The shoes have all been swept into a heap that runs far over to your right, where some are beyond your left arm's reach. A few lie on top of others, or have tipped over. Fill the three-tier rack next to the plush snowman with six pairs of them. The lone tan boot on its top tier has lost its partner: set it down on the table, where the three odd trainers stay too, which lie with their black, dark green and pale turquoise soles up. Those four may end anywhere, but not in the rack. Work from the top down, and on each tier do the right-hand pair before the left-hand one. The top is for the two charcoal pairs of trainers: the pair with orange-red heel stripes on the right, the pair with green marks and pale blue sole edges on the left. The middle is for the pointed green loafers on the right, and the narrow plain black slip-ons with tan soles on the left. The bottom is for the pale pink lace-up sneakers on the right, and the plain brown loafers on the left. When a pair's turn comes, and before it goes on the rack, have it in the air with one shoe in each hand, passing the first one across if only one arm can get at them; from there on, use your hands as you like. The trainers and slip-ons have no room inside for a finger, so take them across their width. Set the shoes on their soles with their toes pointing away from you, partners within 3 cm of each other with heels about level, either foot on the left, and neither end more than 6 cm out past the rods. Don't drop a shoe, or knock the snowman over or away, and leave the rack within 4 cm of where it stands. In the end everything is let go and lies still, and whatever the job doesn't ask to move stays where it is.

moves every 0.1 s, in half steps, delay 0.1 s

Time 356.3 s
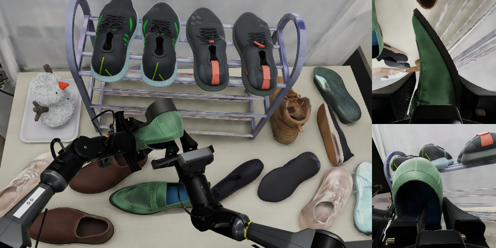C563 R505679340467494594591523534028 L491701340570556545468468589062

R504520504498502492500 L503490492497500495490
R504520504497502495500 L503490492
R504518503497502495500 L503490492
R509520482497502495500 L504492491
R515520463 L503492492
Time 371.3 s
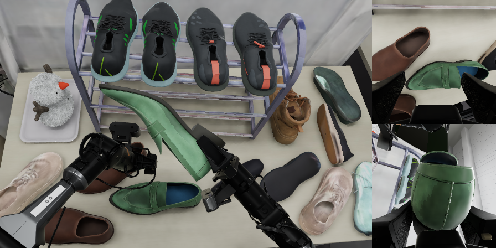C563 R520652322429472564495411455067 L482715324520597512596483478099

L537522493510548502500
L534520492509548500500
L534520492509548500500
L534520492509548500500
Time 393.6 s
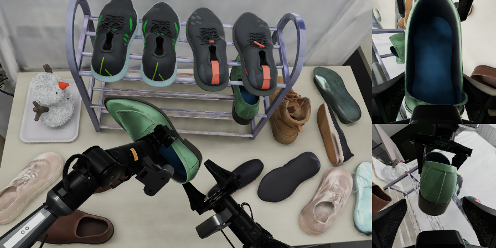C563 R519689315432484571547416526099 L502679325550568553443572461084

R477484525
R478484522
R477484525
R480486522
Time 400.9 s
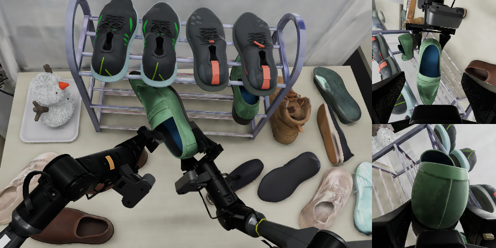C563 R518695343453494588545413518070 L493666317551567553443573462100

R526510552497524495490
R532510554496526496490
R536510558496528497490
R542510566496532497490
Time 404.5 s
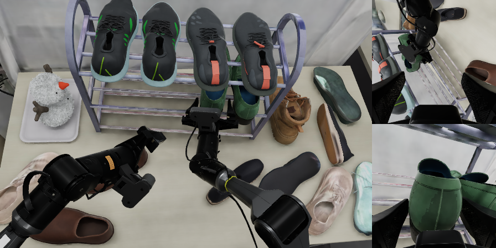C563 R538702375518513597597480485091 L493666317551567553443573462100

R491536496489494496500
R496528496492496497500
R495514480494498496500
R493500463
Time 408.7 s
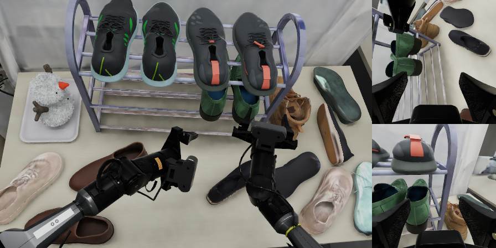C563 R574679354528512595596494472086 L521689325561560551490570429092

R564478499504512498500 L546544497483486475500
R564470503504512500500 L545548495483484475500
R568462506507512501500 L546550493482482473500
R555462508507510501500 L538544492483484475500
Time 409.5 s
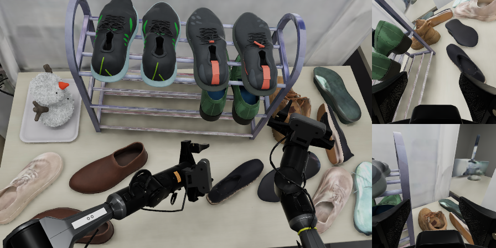C563 R598668354544506589590496456086 L534707324566555551520553418092

R551462548500500496500 L530552485482484473500
R544468547499498494500 L526544485486488476500
R541474555496494493500 L523546479484488477500
R544478565495492494500 L522546478482488473500
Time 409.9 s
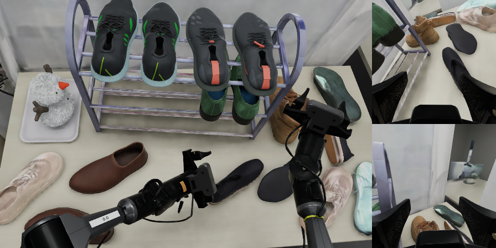C563 R607663361546504589589493454086 L538715322568552552534540415092

R541482562494492496500 L520542478486488476500
R541494567492488497500 L517546476486488476500
R543504572489486496500 L516548474485488474500
R538508566487486497500 L512542476483488475500
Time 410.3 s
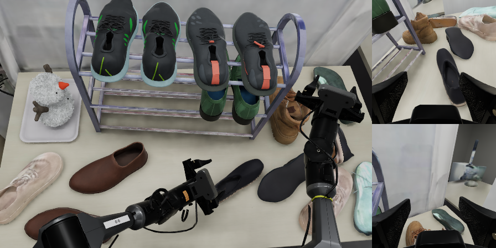C563 R615662371543507590590489458086 L541724318570548552545527415092

R538518566487486500500 L510542475483488475500
R541524567485484501500 L507542474483488475500
R541528562485484501500 L504538473486488476500
R541538560482484500500 L501534475486490478500
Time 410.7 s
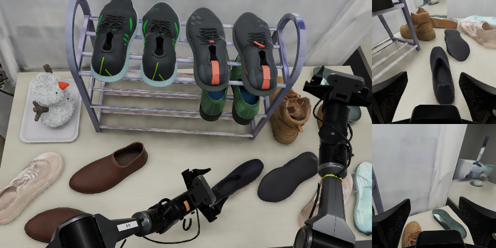C563 R621666381536514592593487465086 L543732314573545552553512416092

R542546557482482500500 L499530476487492479500
R546552555480482501500 L499526476487492479500
R532536537485486501500 L498516483493494486500
R531540531487488505500 L497506490498496492500
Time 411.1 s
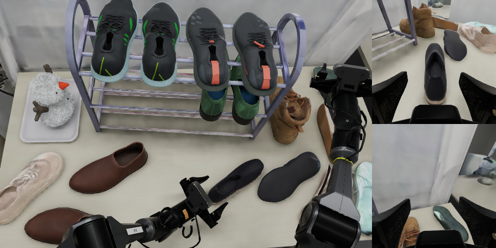C563 R628674390529524593595484474086 L543738311574541553558500418092

R536548531485486505500 L497498495
R545560536481484507500 L496496496
R535548525485488505500 L496498496
R534552519485488505500 L497498495
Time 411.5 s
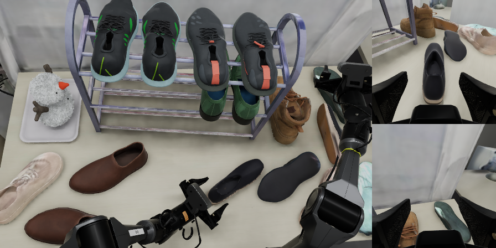C563 R634683394522532592597484482086 L543738311574541553559500419092

R537558515483488506500 L498498496
R544568516481486507500
R534554510485490505500
R534556505484490508500
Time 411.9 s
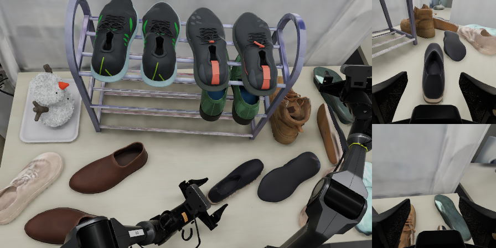C563 R640693396516541590598486490086 L543738311574540554559500419092

R537560502484490508500
R542570499480488510500
R534556496486492507500
R531558491485492510500
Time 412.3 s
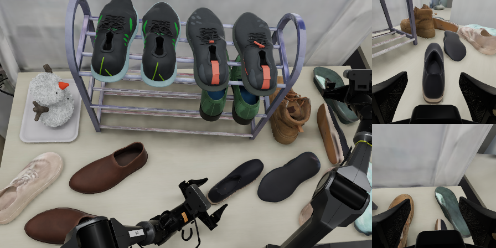C563 R645704396509550586599489496086 L543738311574540554559500419092

R532562488483490511500
R539572485481490512500
R531556486485492510500
R530558480485494510500
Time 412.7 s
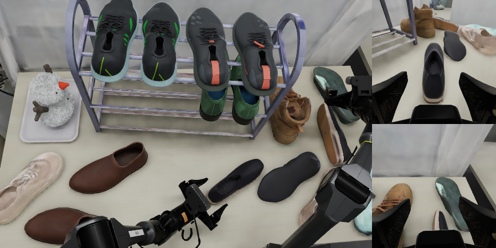C563 R650714394503557582600493501086 L543738311574540554559500419092

R529560478485492510500
R530562476485492510500
R528556477485494510500
R522546478487494509500
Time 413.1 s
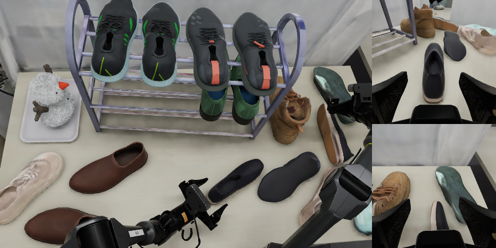C563 R654724391497564577600498505086 L543738311574540554559500419092

R517534480490496507500
R512528480492496506500
R513524482492498506500
R512520485494498505500
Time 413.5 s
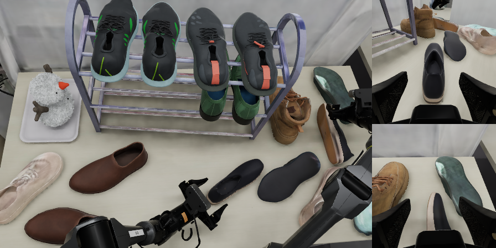C563 R656729389494567574600501507086 L543738311574540554559500419092

R511518486494498505500
R509518487496498504500
R509516487496498506500
R511516486496498504500
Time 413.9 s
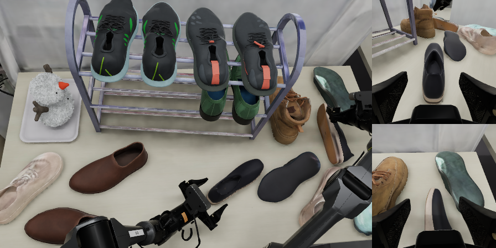C563 R657732387493569572600502508086 L543738311574540554559500419092

R508512489496498504500
R507506492
R504502494
R504500494
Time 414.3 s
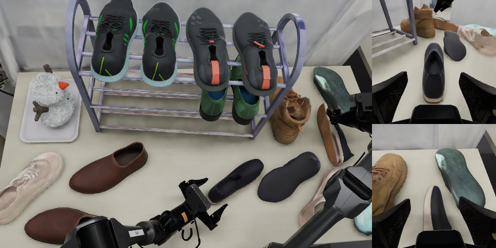C563 R657733387492569571600503509086 L543738311574540554559500419092

R504500494
R504500494
R504500494
R503502496
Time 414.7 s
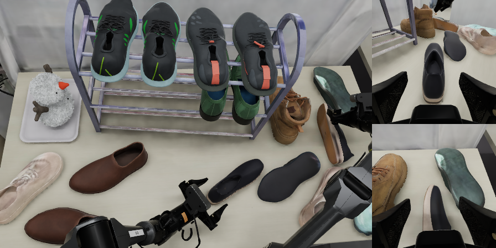C563 R658733386491570571600504509086 L543738311574540554559500419092

hold
hold
hold
hold
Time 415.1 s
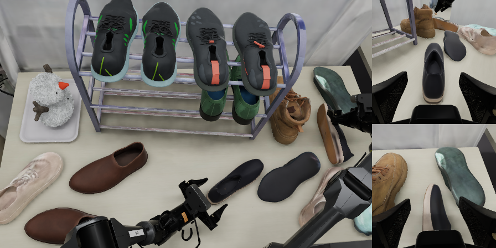C563 R658734386490570571600505509086 L543738311574540554559500419092

R498514505 L506510504
R497528508500502500500 L515520508499500503500
R496540513 L522532513
R495548521 L526540516
R494552523 L524546517
R490554525 L524546517
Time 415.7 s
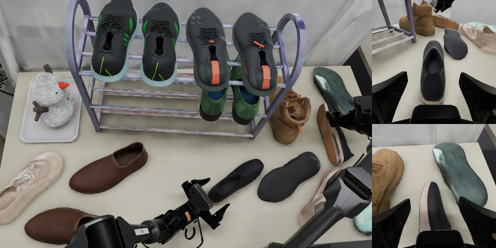C563 R659741387491571570600505507086 L546744312574541553559500419092

R490548525 L524544517
R493542526 L525540519
R495536525 L522534518
R496530522 L520530517
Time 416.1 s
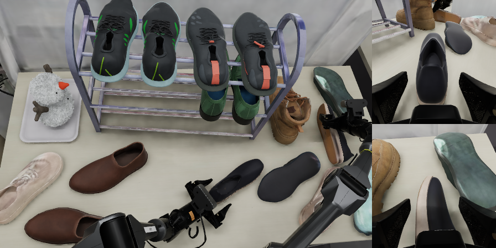C563 R658749389491571570600506507086 L549751314573542553559501419092

R497516520504500496500 L513518513
R497502515504500496500 L507508510
R497496513504500496500 L506502508
R496496511 L505500506
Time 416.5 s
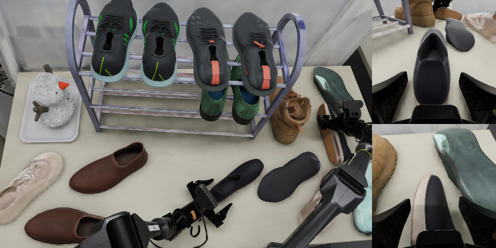C563 R658752390491571570600505507086 L550753315573542553559501419092

R496496509504500498460 L505500506502502499460
R496496509504500498460 L504500507502502499460
R495498507502500499460 L503500505502500499460
R496498504500500500460 L502500504500500500460
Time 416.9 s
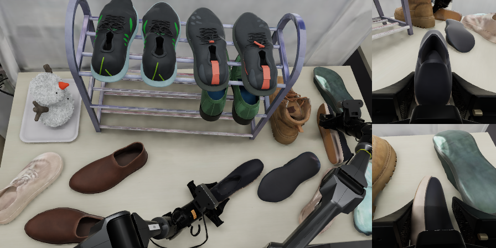C563 R658752391492570571600504507061 L550753315574542553558501419055

R496498504500500500460 L503500501500500500460
R496498504500500500460 L503500501500500500460
R497498504 L500500500500500500460
R497482504 L500484500
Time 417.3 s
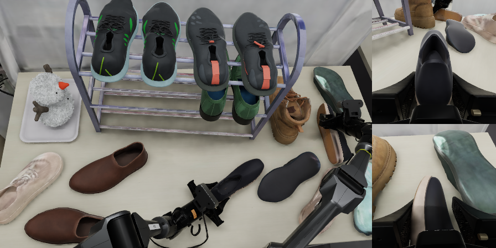C563 R658752391492570571600504507061 L551753316574541553558501419055

R496466502 L500468500
R499444498 L499448498
R501422497 L499428498
R504404498 L499410498
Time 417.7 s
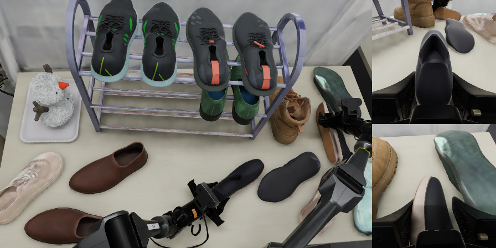C563 R656749392491571570600505507061 L550751315573545552558500418055

R505394497 L499396503504500496490
R507398496 L500396504505498493490
R505406493 L498400505505498493490
R507432492 L498426505504498494490
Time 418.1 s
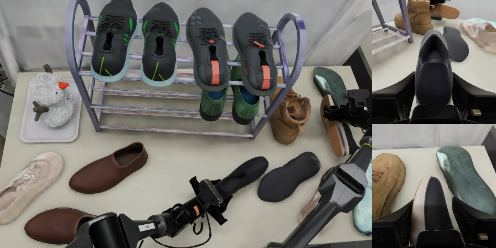C563 R656736393491571570600505508061 L551739315573545552557501418055

R506458490 L497448504504498494490
R507474492 L498462505504498494490
R509480491 L498466505504498494490
R509480491 L500464504505498493490
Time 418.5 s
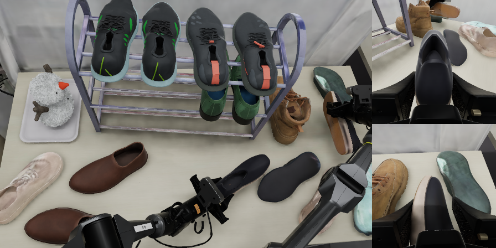C563 R656733393491571570600505508061 L551737315573545551557500418055

R508480494 L500464504505498493490
R510480493 L500468504504498494490
R511482495 L499478503504498496490
R509488495 L499488503
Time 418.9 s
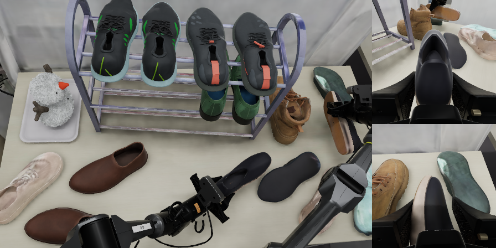C563 R656731392491571570600505508061 L551733315574543553558500419055

R505494497 L500496500
hold
hold
hold
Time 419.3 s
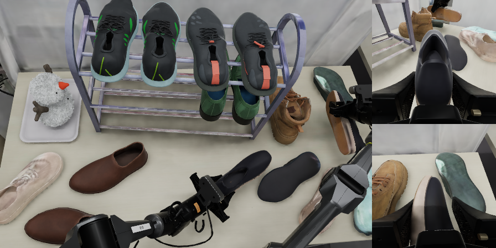C563 R657731392492570570600504508061 L551733316573542554559501419055

hold
L482490500497498499490
L464480500496492500490
L442470500495486498490
L428464505493482499490
L439472504495486498490
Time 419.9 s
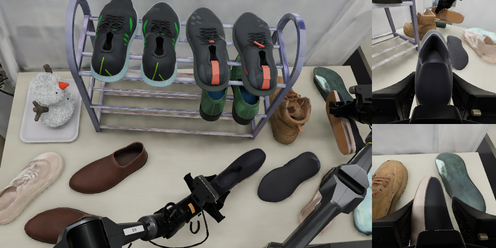C563 R657731392492570570600504508061 L543728315570543557563499422055

L435474504495484498490
L428476503493484499490
L432480503496484500490
L428480505495484498490
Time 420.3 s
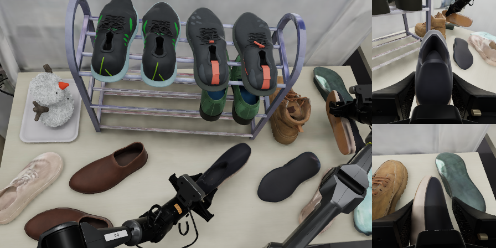C563 R657731392492570570600504508061 L532723315566544561570496428055

L423480503495482498490
L428482503495484498490
L428480505496482497490
L423478508496480497490
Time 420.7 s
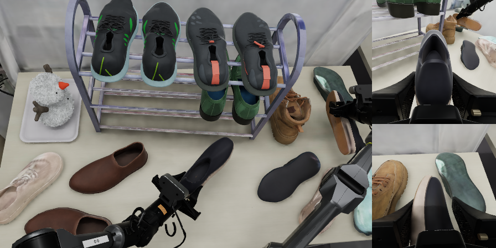C563 R657731392492570570600504508061 L520719314560544566576493436055

L422478506496482497490
L424470514498480496490
L427462519502480495490
L444466517502484495490
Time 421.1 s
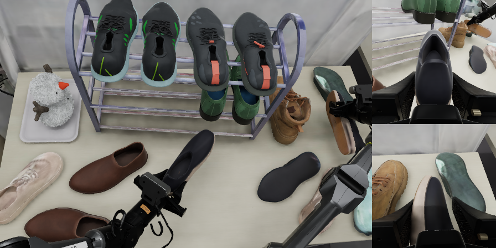C563 R657731392492570570600504508061 L507713316554543573583490445055

L453460526505484493490
L460452536507484492490
L474464529506488495490
L478462540507488496490
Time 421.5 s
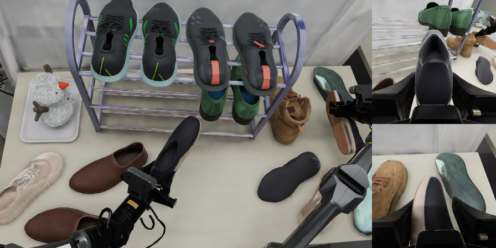C563 R657731392492570570600504508061 L500706320548538579587487453055

L481456552509486495490
L485456550509488495490
L483462560507486496490
L482470570504484498490
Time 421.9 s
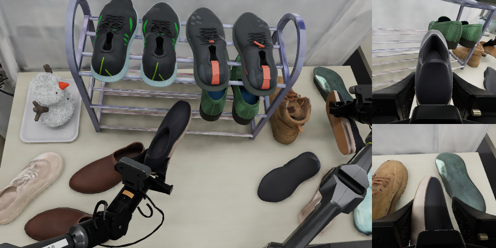C563 R657731392492570570600504508061 L496700328543533584590487459055

L478476576503482501490
L477492579499482503490
L477506579496484504490
L476510582494484505490
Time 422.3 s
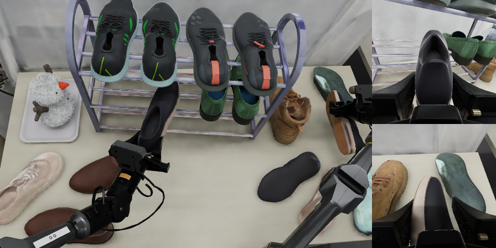C563 R657731392492570570600504508061 L490695341532530590595487471055

L472512582494484505490
L469516581494486505490
L470518578494488505490
L469520576493488504490
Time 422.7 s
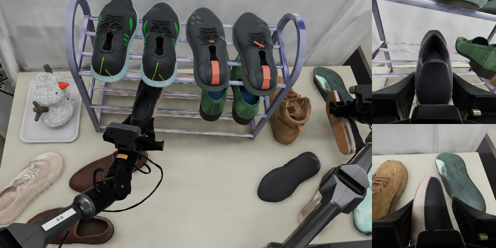C563 R657731392492570570600504508061 L483695354520531593598488482055

L466520575493488504490
L473520565493490504490
L471520562493492504490
L469522563493492504490
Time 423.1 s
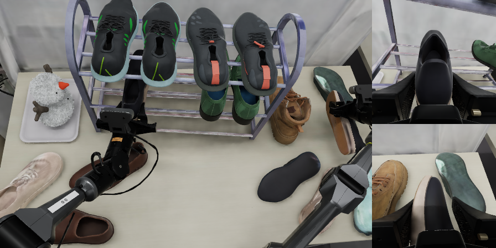C563 R657731392492570570600504508061 L476697365511533594599489492055

L473524554493494504490
L481524541495496503490
L497528524
L507530514
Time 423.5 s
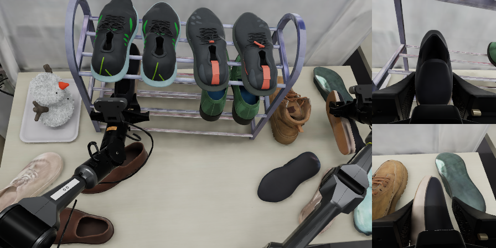C563 R657731392492570570600504508061 L471699371505535594600490498055

L512530510496506500490
L511530508
L508532507
L509536504
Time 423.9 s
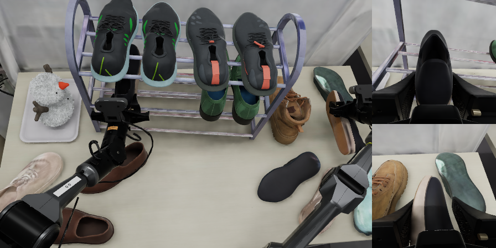C563 R657731392492570570600504508061 L471701372507535593599489497055

L506532504
L506524504
L506518504499502503522
L504516504499502503522
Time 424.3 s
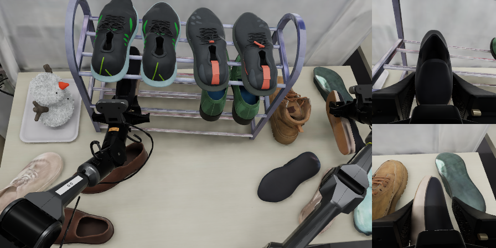C563 R657731392492570570600504508061 L471703372507535593599490497058

L506516504498502501518
L510524502494504501500
L511526499492506502500
L509524500494504501500
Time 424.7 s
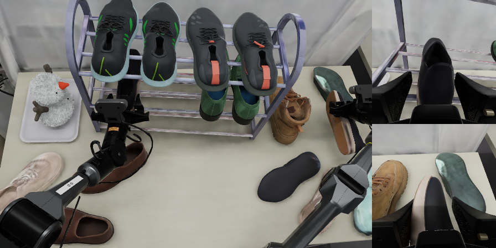C563 R657731392492570570600504508061 L471703372506533594599490497076

L509518500494504501500
L503504483
L500488464
L494478449
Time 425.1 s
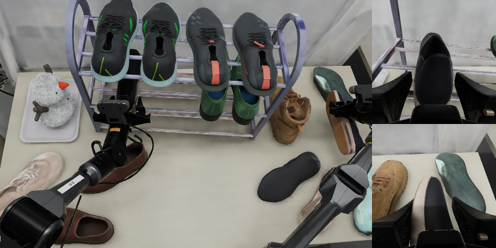C563 R657731392492570570600504508061 L472705371507536593599491496076

L495472442
L493472447
L492478462
L490480467
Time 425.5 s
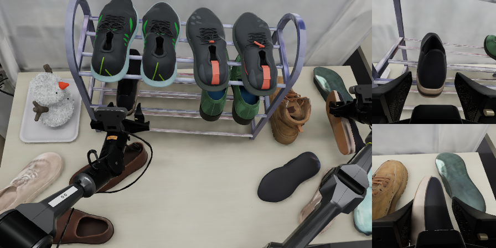C563 R657731392492570570600504508061 L472701363509537593599490495076

L489482470
L490484471
L490484476
L491486478
